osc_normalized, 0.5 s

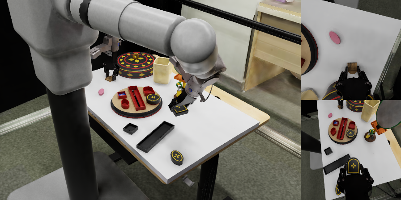R 313 -242 121, 12 52 -85, 97 -23 0, 52. L 330 272 14, -16 -4 -99, -24 97 0, 37. Camera -359 -932 783, 51 66 -55, 79 -61 0

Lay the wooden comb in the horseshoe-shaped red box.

[0.000, 0.000, 0.000, 0.000, 0.000, 0.000, 0.69, 0.002, -0.034, 0.165, 0.002, 0.007, 0.027, 1.00]
